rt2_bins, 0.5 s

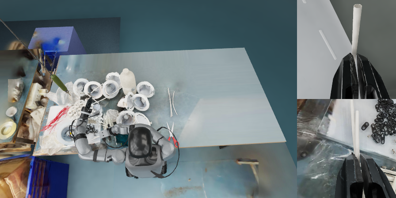R 172 291 35, -3 74 -68, 90 31 30, 5. L 352 332 253, 93 -30 24, 35 44 -83, 4. Camera -129 -23 1151, 46 -2 -89, -4 -100 0

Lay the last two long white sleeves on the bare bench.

0 125 127 146 128 129 128 255 128 128 128 128 128 128 255
